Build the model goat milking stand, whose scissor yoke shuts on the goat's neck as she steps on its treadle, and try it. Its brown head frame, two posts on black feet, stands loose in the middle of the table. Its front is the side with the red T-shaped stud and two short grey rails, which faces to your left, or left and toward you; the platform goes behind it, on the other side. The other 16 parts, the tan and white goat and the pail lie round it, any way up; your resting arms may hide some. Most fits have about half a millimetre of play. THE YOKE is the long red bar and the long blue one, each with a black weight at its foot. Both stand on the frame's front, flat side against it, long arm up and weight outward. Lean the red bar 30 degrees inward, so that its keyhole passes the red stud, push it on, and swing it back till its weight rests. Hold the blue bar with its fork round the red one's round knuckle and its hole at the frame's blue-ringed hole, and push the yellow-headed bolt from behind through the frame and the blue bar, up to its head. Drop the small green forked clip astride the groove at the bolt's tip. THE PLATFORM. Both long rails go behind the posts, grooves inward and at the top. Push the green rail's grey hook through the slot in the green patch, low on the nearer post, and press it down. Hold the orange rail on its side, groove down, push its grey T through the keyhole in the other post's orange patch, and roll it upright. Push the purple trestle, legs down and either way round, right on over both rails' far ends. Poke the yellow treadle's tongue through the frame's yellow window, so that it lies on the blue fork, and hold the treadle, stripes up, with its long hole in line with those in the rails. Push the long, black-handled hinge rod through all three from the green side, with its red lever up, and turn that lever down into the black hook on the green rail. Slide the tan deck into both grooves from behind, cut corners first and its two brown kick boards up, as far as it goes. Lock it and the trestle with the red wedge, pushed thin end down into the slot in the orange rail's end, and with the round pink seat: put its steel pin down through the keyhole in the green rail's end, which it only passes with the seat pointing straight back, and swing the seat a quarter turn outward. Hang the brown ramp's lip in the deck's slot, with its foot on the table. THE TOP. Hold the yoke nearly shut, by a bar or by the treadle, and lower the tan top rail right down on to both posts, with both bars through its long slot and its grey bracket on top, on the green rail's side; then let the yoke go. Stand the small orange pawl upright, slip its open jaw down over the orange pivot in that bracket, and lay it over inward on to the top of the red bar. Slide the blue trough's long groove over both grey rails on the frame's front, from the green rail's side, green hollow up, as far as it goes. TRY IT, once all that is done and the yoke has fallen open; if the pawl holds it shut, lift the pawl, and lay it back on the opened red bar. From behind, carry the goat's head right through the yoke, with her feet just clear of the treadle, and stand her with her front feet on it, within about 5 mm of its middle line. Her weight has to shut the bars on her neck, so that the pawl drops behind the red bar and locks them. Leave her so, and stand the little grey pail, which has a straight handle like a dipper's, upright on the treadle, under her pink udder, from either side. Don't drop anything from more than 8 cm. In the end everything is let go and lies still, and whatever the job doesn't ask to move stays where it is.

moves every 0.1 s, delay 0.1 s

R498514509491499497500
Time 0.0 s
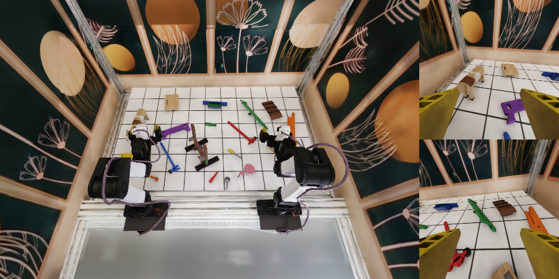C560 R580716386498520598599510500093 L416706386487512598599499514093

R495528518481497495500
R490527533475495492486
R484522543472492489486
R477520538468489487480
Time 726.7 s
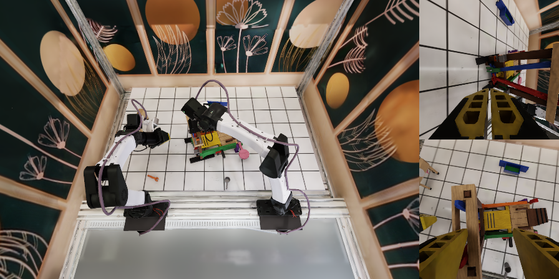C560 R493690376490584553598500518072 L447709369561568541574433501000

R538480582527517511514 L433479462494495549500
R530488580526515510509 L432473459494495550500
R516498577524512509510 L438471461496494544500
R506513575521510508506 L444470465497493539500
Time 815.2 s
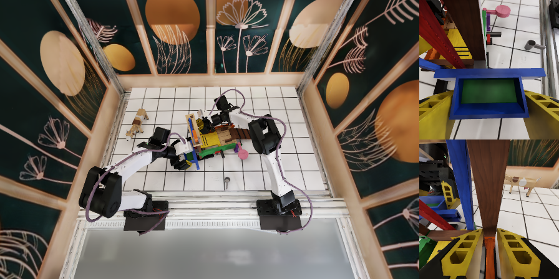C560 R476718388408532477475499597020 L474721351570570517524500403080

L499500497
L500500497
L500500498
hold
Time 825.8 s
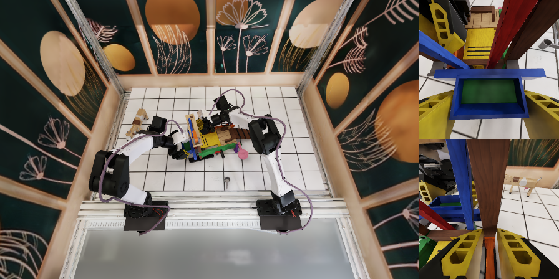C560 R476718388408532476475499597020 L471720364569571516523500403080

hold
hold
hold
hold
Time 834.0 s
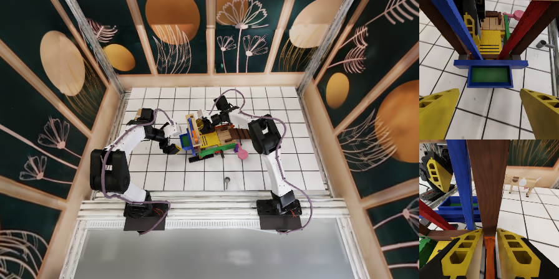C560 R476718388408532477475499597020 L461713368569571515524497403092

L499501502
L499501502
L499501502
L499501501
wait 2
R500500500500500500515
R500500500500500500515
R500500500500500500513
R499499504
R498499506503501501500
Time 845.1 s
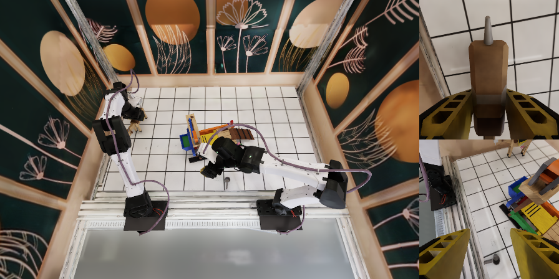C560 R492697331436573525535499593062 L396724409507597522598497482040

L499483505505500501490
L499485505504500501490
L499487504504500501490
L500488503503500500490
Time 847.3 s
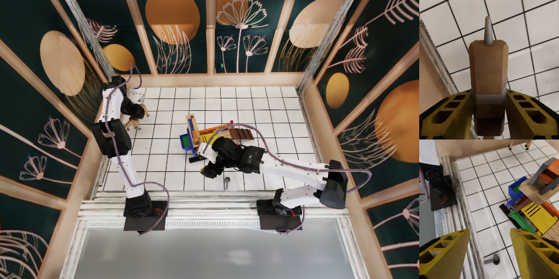C560 R492697331436573525535499593062 L402711406509597521594499467040

L556482441495547501490
L551496435493547501490
L547507431492548501490
L545510431494549501490
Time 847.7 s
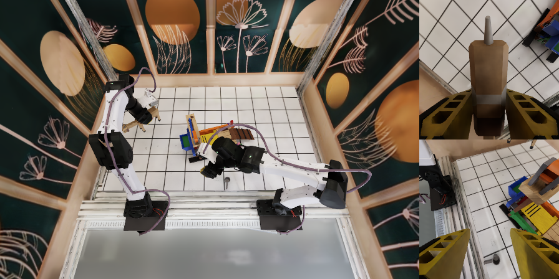C560 R492697331436573525536499593062 L422696388516597518566503425040

L541514430496549500490
L538518430496549500490
L532526430497549500490
L529533431497549499490
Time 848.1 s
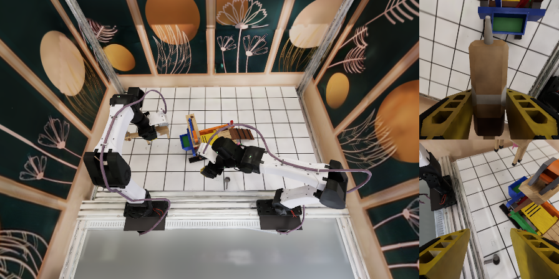C560 R492697331436573525536499593062 L436696365521597509525504403040

L523543434497545499490
L520548441499543498490
L514554452499535498490
L511557460499528498490
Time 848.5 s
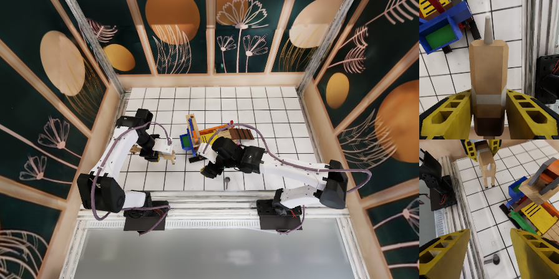C560 R492697331436573525536499593062 L443706342523597499483503402040

L506551472497517498490
L504543481496510499490
L502529490496505499490
L502522493495504499490
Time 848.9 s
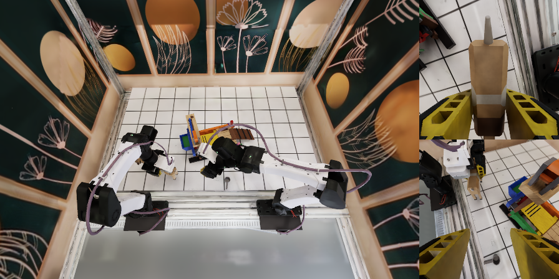C560 R492697331436573525536499593062 L444719332523597494468502405040

L502518493495503499490
L502518492494503500490
L501519491493503500490
L501519490493503500490
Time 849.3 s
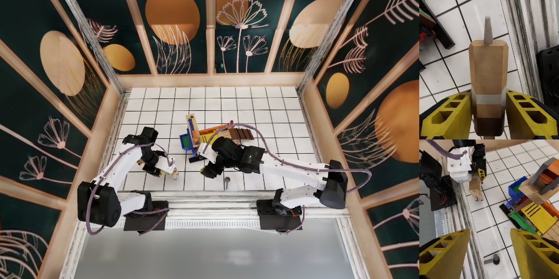C560 R492697331436573525536499593062 L444721333524597496467504406040

L501519489493503500490
L501520488492503500490
L501518488492503500490
L501516488492503500490
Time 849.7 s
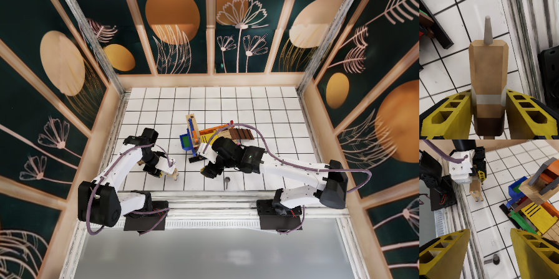C560 R492697331436573525536499593062 L444723333524597496467504406040

L501515488492503500490
L501515488492503500490
L501515488492503500490
L501514488492503500490
L501512490492502500490
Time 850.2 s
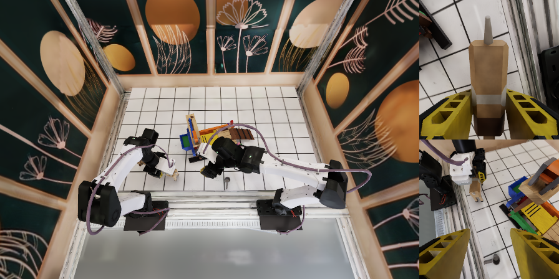C560 R492697331436573525536499593062 L444724332524597494466503406040

L501508493495502500490
L500504496
L500501498
hold
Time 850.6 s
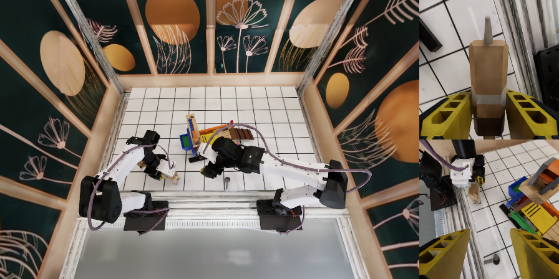C560 R492697331436573525536499593062 L444726330524597489464498407040

hold
hold
L500500499499499500515
L500500499499499500515
L500500499499499500514
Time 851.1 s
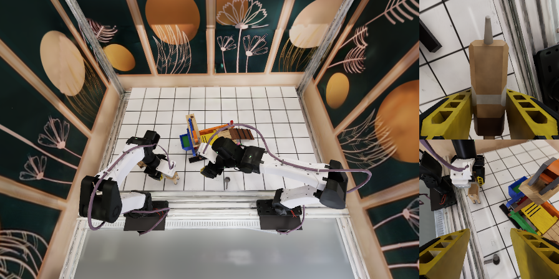C560 R492697331436573525536499593062 L444727330524597489464498407040

L499500499
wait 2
L498500499
L498500498499500501500
L497496497
L496493496498500502500
L495490495497501502500
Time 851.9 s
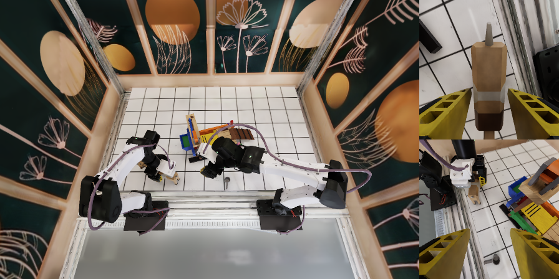C560 R492697331436573525536499593062 L445726329524596488464498407054

L495487496
L494481495
L492476494497501501500
L492472501500501501500
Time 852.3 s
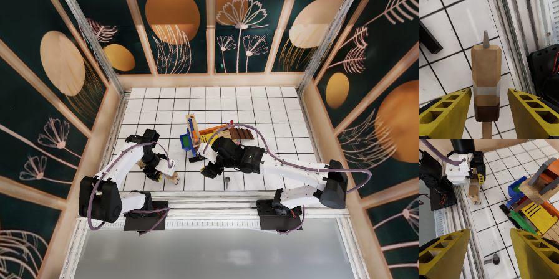C560 R492697331436573525536499593062 L444724329524596486464496407054

L493471506503500501500
L495480503
L495489499
L495495496
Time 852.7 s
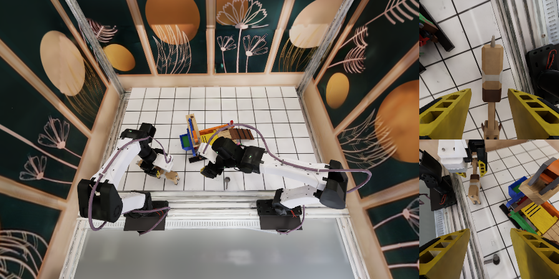C560 R492697331436573525536499593062 L443715332524596489465498406054

L495496497
L496496498
L496496499
L497496500
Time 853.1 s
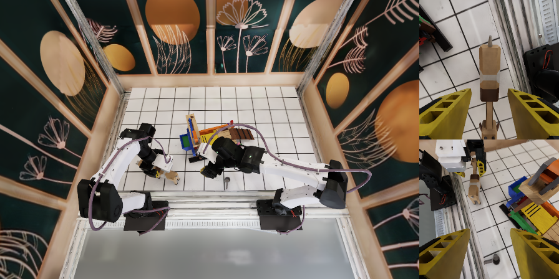C560 R492697331436573525536499593062 L443715331524596487465496406054

L497497501
L498498500
hold
hold
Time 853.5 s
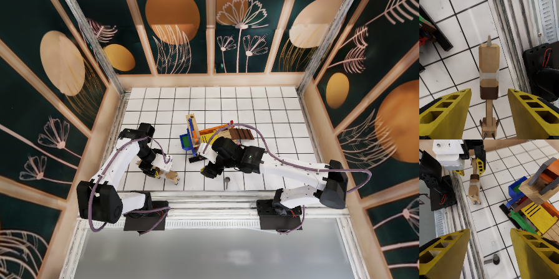C560 R492697331436573525536499593062 L442714331524596488464497407054

hold
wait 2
R503491499498501497500 L506486500497495494500
R506482498497502494500 L513472500494490488500
R484460500498503496500 L518463512493479477500
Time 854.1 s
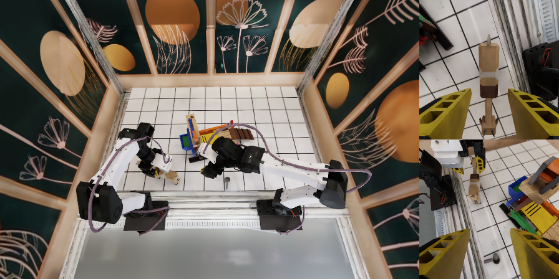C560 R492696330436573525536500593062 L442712331524596489465498406054

R463447501500504499500 L522463521491471469500
R436466496501503503500 L519469529490466465500
R424489492501503504500 L517471534491466463500
R427525489500502503500 L510471538493466462500
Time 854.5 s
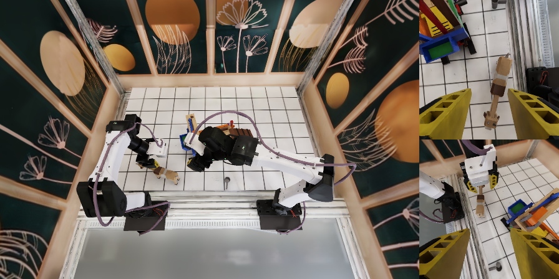C560 R478679330433570526535499594062 L444701339549587497493501400054

R428539491501502506500 L504470541495467461500
R438549498501502507500 L496468544497467460500
R444556503502501506500 L489466547500468460500
R452563510501501503500 L480464548503469460500
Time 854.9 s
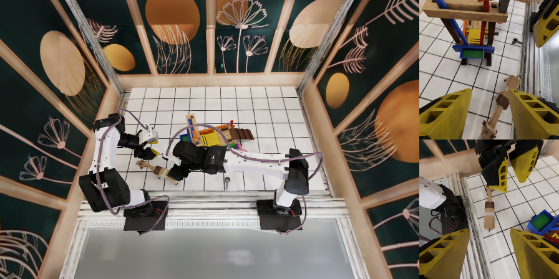C560 R458693326433570524534500594062 L442693350572568515528491404054

R457565512500501501500 L473462547505470460500
R467552510500501500500 L467465541507473463500
R475540509500501500500 L464468535508476466500
R483519507 L469478525507482475500
